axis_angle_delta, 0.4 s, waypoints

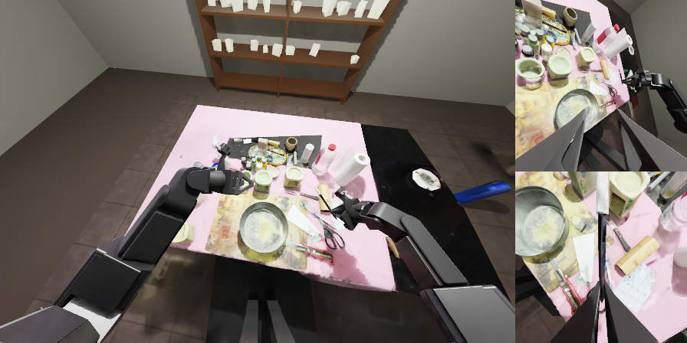R 381 -280 166, 30 35 -89, 67 -74 -6, 6. L 427 61 337, 23 -73 -64, -37 -67 64, 44. Base. Camera 219 24 776, 50 0 -87, 0 -100 0

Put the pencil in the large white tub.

right position: 0.6 14.9 1.2; rotation: 0.53 -0.60 0.59 19.1; gripper: 0.0
left position: 0.3 -1.0 -1.1; rotation: -0.39 -0.35 -0.85 0.3; gripper: 4.4
base: 0.0 0.0 0.0
